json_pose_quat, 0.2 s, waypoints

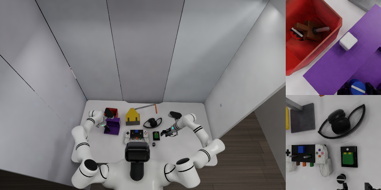R 316 -209 154, 1 38 -93, -1 -93 -38, 37. L 423 268 31, 8 -11 -99, -79 -61 0, 37. Camera -121 -16 1337, 57 -2 -82, -1 -100 1
{"right": {"position": [0.316, -0.209, 0.154], "rotation": [0.192, -0.981, 0.003, -0.003], "gripper": 0.037}, "left": {"position": [0.423, 0.268, 0.031], "rotation": [0.031, 0.895, -0.442, 0.058], "gripper": 0.037}}

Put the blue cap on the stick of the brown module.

{"right": {"gripper": 0.038}, "left": {"position": [0.424, 0.268, 0.032], "rotation": [0.034, 0.894, -0.442, 0.060], "gripper": 0.030}}
